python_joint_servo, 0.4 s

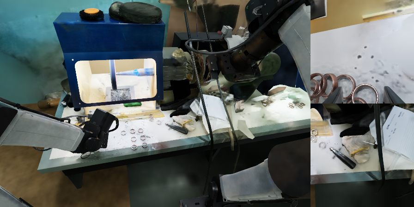R joints -12 77 99 -84 -7 -11, 277 -288 323, 48 2 -88, 1 -100 -1, 98. L joints -34 93 33 0 -32 -20, 312 151 23, 64 21 -74, 1 -96 -26, 36. Camera -84 -3 569, 72 -17 -68, -16 -98 8
right.servo_j([-0.209, 1.344, 1.732, -1.471, -0.115, -0.188])
right.gripper.move(0.098)
left.servo_j([-0.586, 1.620, 0.570, 0.000, -0.551, -0.342])
left.gripper.move(0.036)

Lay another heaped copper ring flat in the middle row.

left.servo_j([-0.586, 1.643, 0.574, 0.005, -0.549, -0.347])
left.gripper.move(0.037)
